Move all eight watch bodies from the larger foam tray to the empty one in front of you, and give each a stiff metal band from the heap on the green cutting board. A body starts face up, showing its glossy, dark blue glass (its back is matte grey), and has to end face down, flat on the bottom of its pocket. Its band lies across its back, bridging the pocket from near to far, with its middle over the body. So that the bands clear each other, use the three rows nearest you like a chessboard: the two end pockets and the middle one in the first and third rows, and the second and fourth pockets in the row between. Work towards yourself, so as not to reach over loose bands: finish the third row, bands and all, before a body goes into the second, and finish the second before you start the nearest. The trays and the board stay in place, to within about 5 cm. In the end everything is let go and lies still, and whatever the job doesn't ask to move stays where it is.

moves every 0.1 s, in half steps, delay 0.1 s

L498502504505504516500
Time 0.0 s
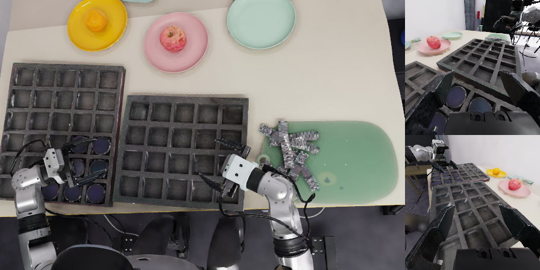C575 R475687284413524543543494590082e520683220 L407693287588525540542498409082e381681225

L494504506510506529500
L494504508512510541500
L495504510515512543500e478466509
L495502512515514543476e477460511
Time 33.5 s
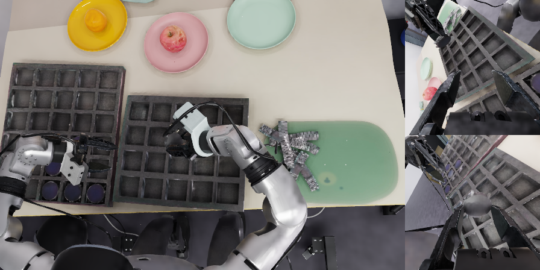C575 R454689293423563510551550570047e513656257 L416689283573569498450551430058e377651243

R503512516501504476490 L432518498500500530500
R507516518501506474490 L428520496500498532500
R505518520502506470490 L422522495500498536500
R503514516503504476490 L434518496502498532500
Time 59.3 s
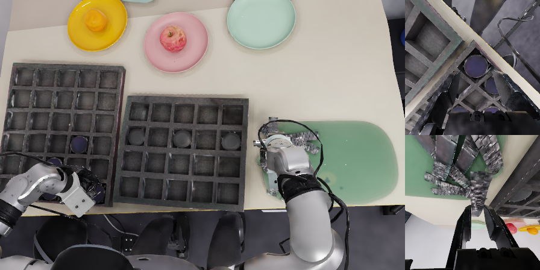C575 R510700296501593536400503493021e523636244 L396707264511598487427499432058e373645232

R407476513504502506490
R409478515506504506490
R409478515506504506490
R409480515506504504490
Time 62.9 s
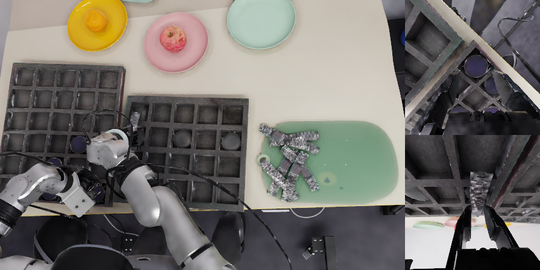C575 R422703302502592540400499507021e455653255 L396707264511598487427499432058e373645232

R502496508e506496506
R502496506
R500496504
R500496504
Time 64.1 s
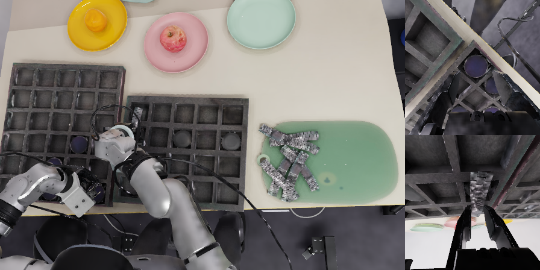C575 R425706305494590543401490508021e461652260 L396707264511598487427499432058e373645232

R475518479498494506490
R492512492
R498506498
R498504498
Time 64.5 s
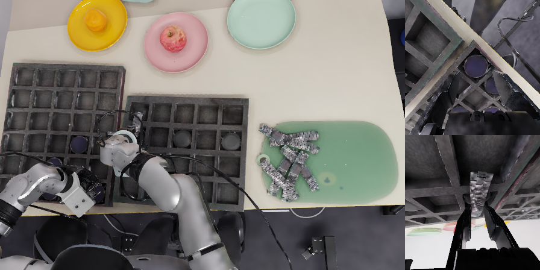C575 R423707303492590543401489506021e464652262 L396707264511598487427499432058e373645232

R498504496498500502516
R498504496498500502516
R498504496496500502512
hold
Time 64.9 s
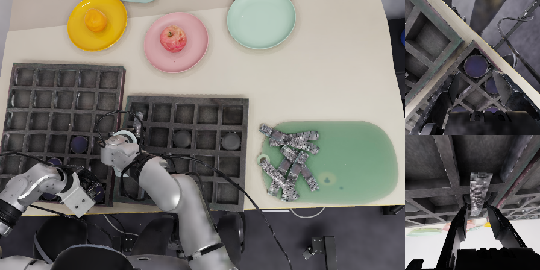C575 R423708303492590543401489506036e464653262 L396707264511598487427499432058e373645232

hold
R498500496
hold
R500482498500496500500
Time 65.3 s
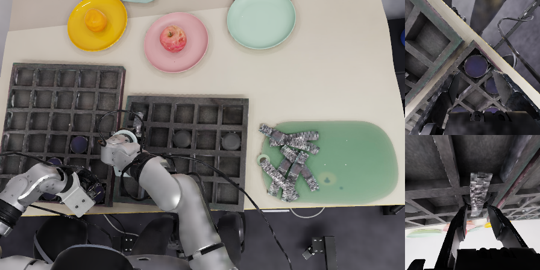C575 R422708303491590542401488506036e465652262 L396707264511598487427499432058e373645232

R502464500500494498500
R518458501497480490500
R532466496493468486500
R558478495491464484500
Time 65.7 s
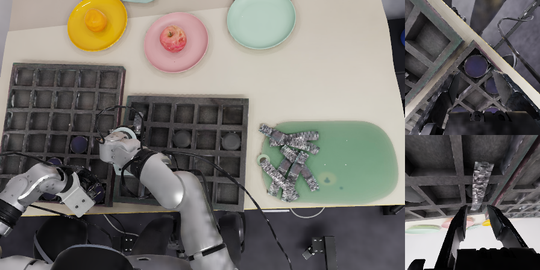C575 R426702304492591540400492497036e469648264 L396707264511598487427499432058e373645232

R572484492493462484500
R566488492495468486500
R566490490497470488500
R570490490497472490500
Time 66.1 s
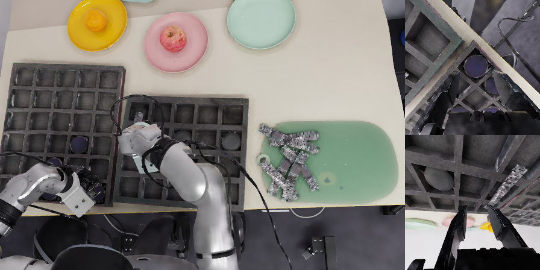C575 R438700303491594534402498480036e479643266 L396707264511598487427499432058e373645232

R578490496497472490500
R576492492495472490500
R578492494495474490500
R580492495497476490500
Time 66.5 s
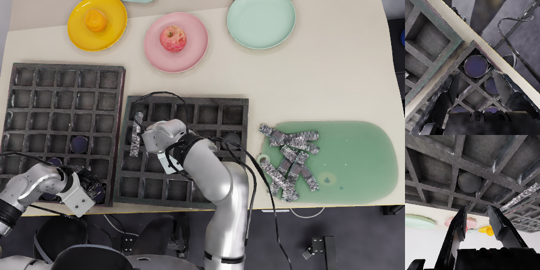C575 R453699303491595530406501467036e490639266 L396707264511598487427499432058e373645232

R578494496497476490500
R580494495498476492500
R580494495498476492500e551496483
R582494497500476492500e549498481
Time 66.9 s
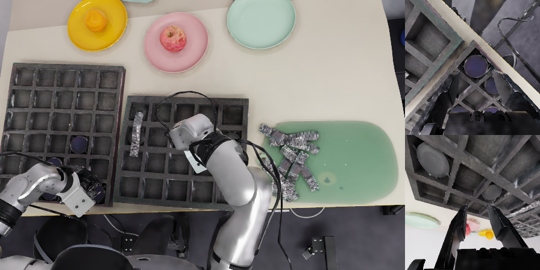C575 R468698302491596527411504455036e499637263 L396707264511598487427499432058e373645232

R576496496498474492500
R580496497498476492500
R582498497498476492500
R582500497498476492500
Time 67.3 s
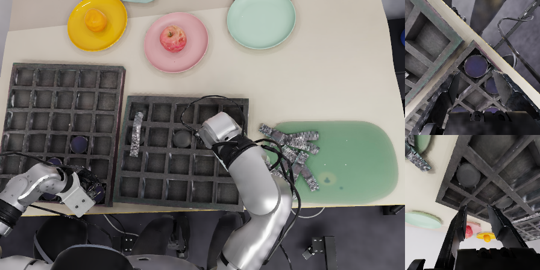C575 R481698302490597524418505444036e507636260 L396707264511598487427499432058e373645232

R586502497498478492500
R586506497495476490500
R586506499498476492500
R586504499497474490500
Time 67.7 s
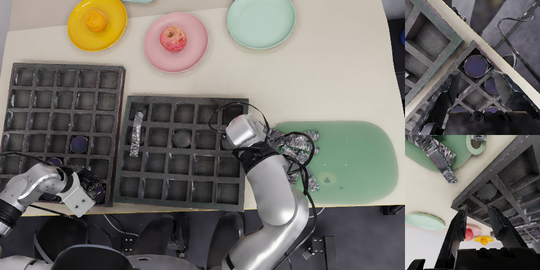C575 R496698301489597520426505433036e512636256 L396707264511598487427499432058e373645232

R590504501497472490500
R586506501495470490500
R580506501498472492500
R558504499498482494500
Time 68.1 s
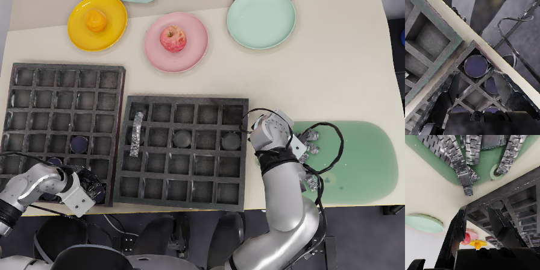C575 R509699301489598516438506422036e515636254 L396707264511598487427499432058e373645232

R548504499498480494500
R544506499498478494500
R544504503498476492500
R536502504500480494500
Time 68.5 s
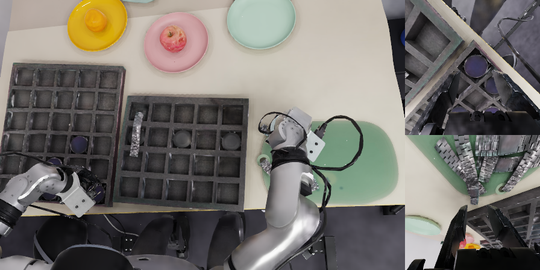C575 R516700301489599512450505414036e514636254 L396707264511598487427499432058e373645232

R528508500500486494500
R520514499500490496500
R512516499498492496500
R510516501498492496500
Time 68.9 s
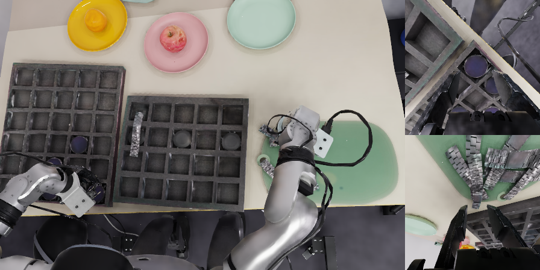C575 R518702300489599511455505411036e514638255 L396707264511598487427499432058e373645232

R512516503500494496500
R512512501500494496500
R510506501
R508502502
